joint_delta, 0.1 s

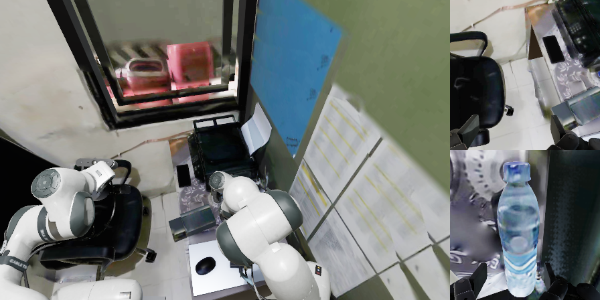R joints 67 28 -45 -132 -32 165 -43, 561 -130 86, 42 -29 -86, 90 25 35, 75. L joints 7 -63 4 -163 -3 128 11, 353 352 394, 49 -2 -87, -1 -100 2, 89. Camera -115 -54 1175, 66 0 -75, 2 -100 2

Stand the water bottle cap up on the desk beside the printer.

R472545526523516525497501
